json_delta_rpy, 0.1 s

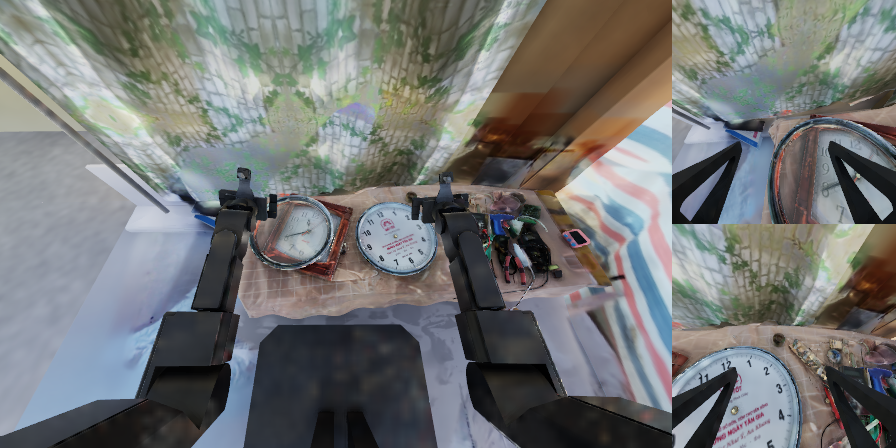R 607 -274 183, 83 -9 -55, -1 -99 16, 99. L 610 257 196, 85 7 -52, -1 -99 -15, 99. Base. Camera 217 24 700, 51 -1 -86, 0 -100 1

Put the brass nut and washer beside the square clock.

{"base": {"forward": 4.7, "left": 1.0, "turn_left": 0.0}}
